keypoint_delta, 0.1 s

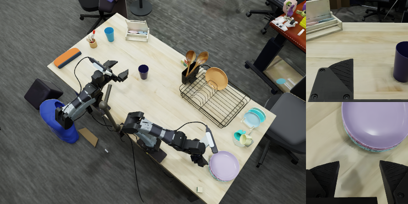R 294 1289 326, 66 75 -2, 17 -17 -97, 65. L -212 1248 917, 64 7 76, 76 0 -64, 93. Camera 1416, 0 89 46, 100 0 0

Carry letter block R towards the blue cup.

R503502442481513491469523497
